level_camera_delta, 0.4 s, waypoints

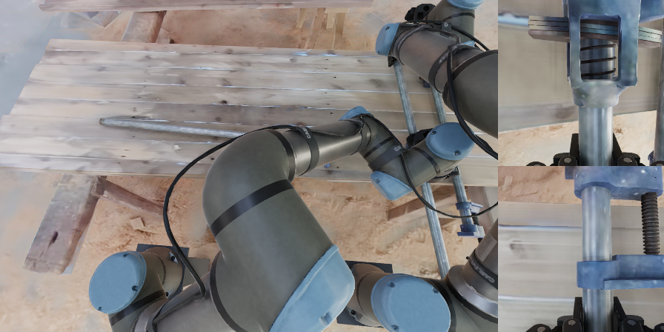R 511 700 674, 1 96 28, 100 0 -3, 26. L 501 713 224, 41 91 4, 91 -41 -4, 25. Camera 758, -4 93 36, 100 4 0

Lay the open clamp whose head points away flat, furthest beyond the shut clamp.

R504466503506501499474 L502484505506501497475
